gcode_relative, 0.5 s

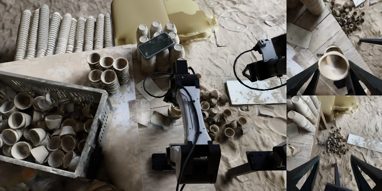R 300 -89 240, 48 15 -87, 31 -95 1, 77. L 216 194 127, 17 -10 -98, -50 -87 0, 65. Camera -140 333 914, 45 1 -89, -1 -100 -2

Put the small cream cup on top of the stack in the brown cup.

T1 G91 G1 X0.0 Y0.0 Z0.0 A0.0 B0.0 C0.0 S77.9
T2 G91 G1 X-0.1 Y-0.2 Z-26.7 A0.2 B0.2 C-0.1 S58.7
